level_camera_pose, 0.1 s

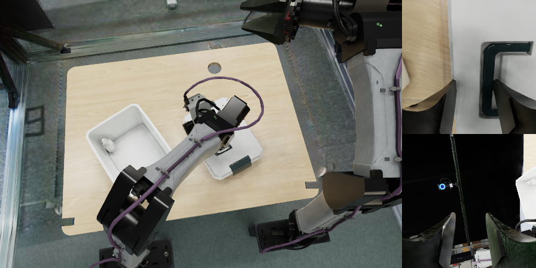R 91 380 379, -90 21 39, 18 98 -11, 42. L 13 763 257, -24 88 41, 87 1 50, 49. Camera 826, 0 94 34, 100 0 0
R523595345410521539518598489042 L503691314476588541587501550049

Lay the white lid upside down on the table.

L505683319489588547580480556006
